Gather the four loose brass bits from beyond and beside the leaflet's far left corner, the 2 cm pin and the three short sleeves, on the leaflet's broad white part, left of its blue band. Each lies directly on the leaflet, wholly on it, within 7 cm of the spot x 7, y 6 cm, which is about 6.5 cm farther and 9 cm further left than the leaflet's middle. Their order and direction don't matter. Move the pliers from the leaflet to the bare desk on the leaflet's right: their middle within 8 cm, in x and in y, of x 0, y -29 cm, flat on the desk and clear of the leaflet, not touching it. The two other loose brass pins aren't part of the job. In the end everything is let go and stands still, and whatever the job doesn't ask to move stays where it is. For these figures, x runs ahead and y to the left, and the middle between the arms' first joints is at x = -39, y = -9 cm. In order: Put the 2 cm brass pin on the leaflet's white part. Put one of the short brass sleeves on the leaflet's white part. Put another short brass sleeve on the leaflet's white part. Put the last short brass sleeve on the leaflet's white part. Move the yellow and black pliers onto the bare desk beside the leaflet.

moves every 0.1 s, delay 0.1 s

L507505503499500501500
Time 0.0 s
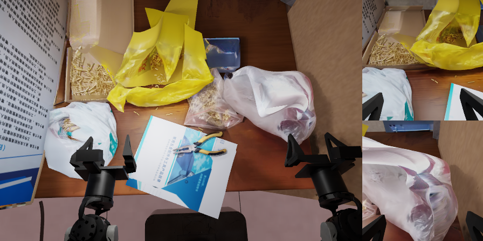C576 R582639272500537593600499500089e575627113 L458639274500537593600499501088e465629115

L512511506498501501500
L525520512495502502485
L531525517494502503485
L539528521494503503480e504510526
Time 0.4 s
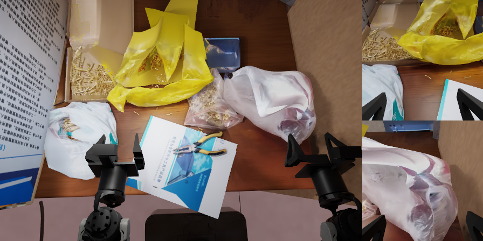C576 R582639272500537593600499500089e575627113 L466645276500542591600502499077e466630119

L539529522494503503488e504510529
L538530522493503504481
L537530523493503504487
L533527524494502503485
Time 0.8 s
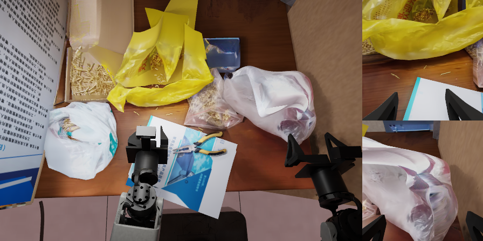C576 R582639272500537593600499500089e575627113 L483658284502551586600506494051e469634130

L529525524496502502492
L516518521498501501495e499505527
L506514519e493504523
L498510514
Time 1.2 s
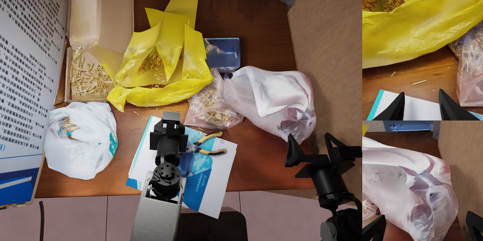C576 R582639272500537593600499500089e575627113 L495668293503556583599508491039e473636140

L495505512
L498503506
L498502502
L497500500
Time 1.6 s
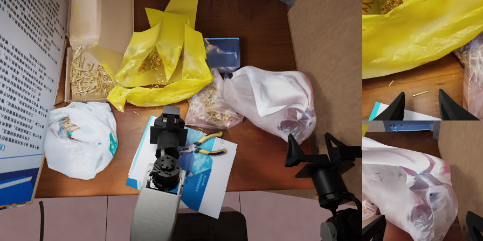C576 R582639272500537593600499500089e575627113 L494669296503556583599509491039e472637145

L497500500e495500501
L498500500
L497500500
hold
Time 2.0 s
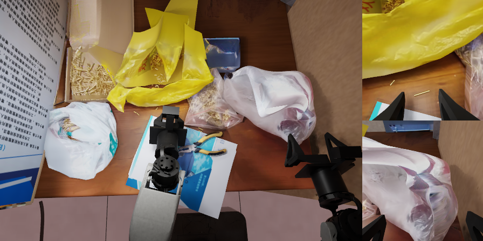C576 R582639272500537593600499500089e575627113 L494669296503556583599509491039e471637145

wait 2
L500503503
L501505505
L501505507
L501502505
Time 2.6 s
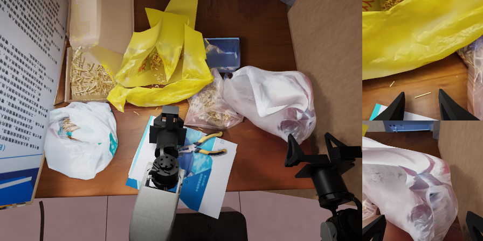C576 R582639272500537593600499500089e575627113 L493671297502556583599509491039e471637146

L501502503e492501506
L501503502e491501505
L499504502
L497504502
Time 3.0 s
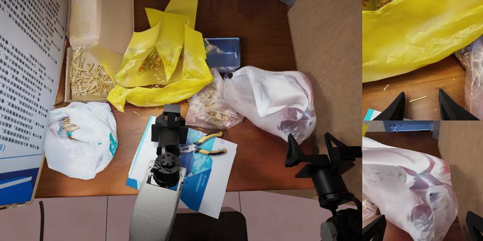C576 R582639272500537593600499500089e575627113 L495672298503556583599508491039e469637147

L499503501
L499503501
L499502501
hold
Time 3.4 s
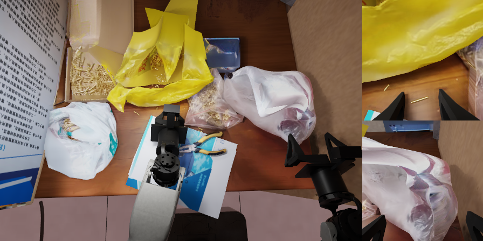C576 R582639272500537593600499500089e575627113 L494673299503555583599508491039e469637148

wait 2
L500502500
L500503500
L499502499
L499502499
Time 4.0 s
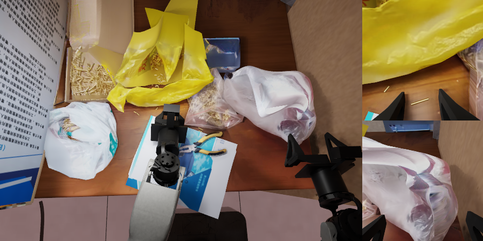C576 R582639272500537593600499500089e575627113 L494673299503555583599508491039e469637148

L500502499
hold
L499502499
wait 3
L500501500499500501495
L500501500499500501495
L499501499499500501495
L498501500500499500495
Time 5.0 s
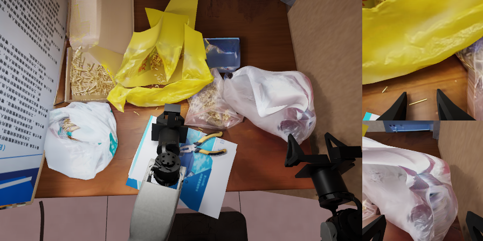C576 R582639272500537593600499500089e575627113 L495673299503555583599508490034e469637148

L498501500500499500495
L498499500500500500495
L498499500500500501495
L498499500500500501495
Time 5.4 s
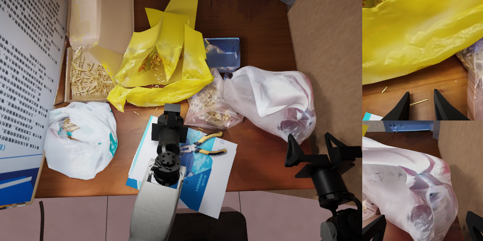C576 R582639272500537593600499500089e575627113 L495673299503555583599508491026e469637148

L500500500500500500495
L500500500500500500495
L501500500500500500495
L502500500500500500495
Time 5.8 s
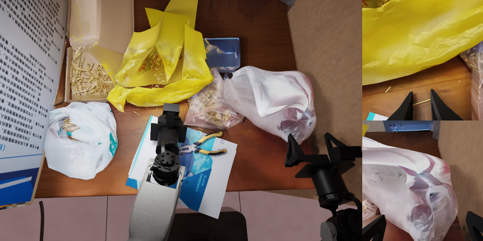C576 R582639272500537593600499500089e575627113 L494673300502555583599509491019e469637148

L502500500500501499495
L502500500500500499495
L501500500500500500508
hold
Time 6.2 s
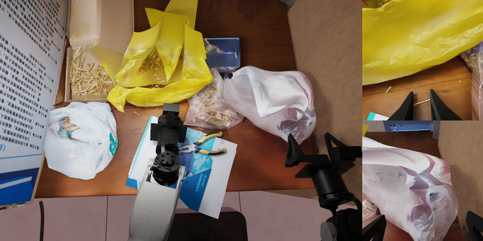C576 R582639272500537593600499500089e575627113 L494673300502555583599509491019e469637148

hold
hold
L501492498
L501484496
L496480485
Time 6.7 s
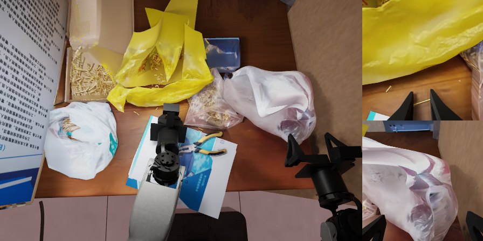C576 R582639272500537593600499500089e575627113 L494672299502557582599509491019e468637147

L491479476
L481490465499500500500
L474499460
L481507470
